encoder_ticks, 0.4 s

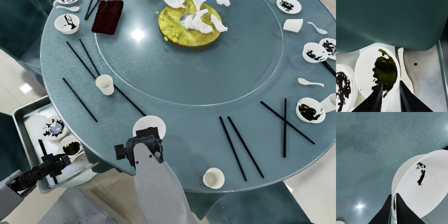R joints -53 -48 62 115 32 -14 83, 541 -107 104, 28 12 -95, 66 69 29, 6. L joints -39 3 0 -113 -42 29 19, 312 249 -219, 64 8 -77, -44 -78 -44, 23. Camera 421 -213 737, 36 19 -91, 57 -82 5
1447,1501,2757,3353,2414,1890,2995,6,1601,2083,2049,758,1572,2383,2267,23

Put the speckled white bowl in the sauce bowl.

1400,1612,2828,3344,2350,2121,2997,0,1528,2177,2017,567,1521,2493,2391,24
